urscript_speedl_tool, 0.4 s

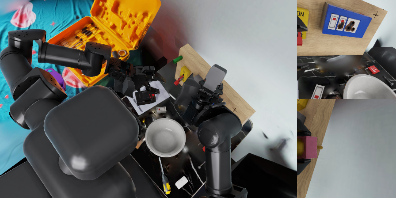R 245 808 473, 48 51 72, 83 1 -56, 35. L 53 943 539, 88 45 -15, -47 80 -38, 55. Camera 1086, 0 89 45, 100 0 0

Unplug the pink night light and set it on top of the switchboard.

speedl(in_tool([0.023, 0.020, 0.047, 0.00, 0.00, 0.00]), a=5) # right
rq_move(255) # right
speedl(in_tool([0.012, 0.017, -0.019, -0.09, 0.23, 0.66]), a=5) # left
rq_move(118) # left
